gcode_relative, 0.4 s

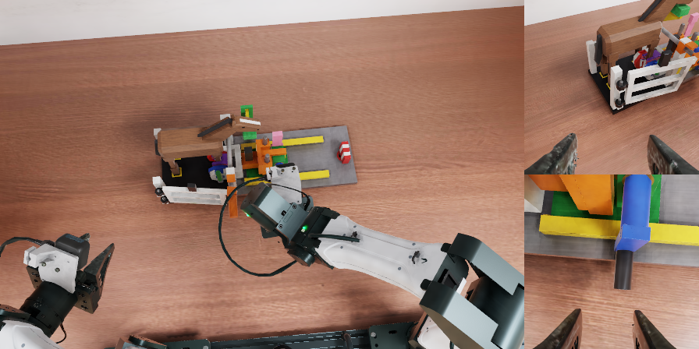R 278 -4 62, 52 8 -85, 11 -99 -2, 30. L 190 306 217, 80 -39 -45, -44 -90 1, 40. Camera 49 61 910, 33 -4 -94, -8 -100 1

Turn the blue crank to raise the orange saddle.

T1 G91 G1 X-0.2 Y1.1 Z-1.0 A-0.1 B0.1 C-0.2 S31.0
T2 G91 G1 X0.0 Y0.0 Z0.0 A0.0 B0.0 C0.0 S40.4
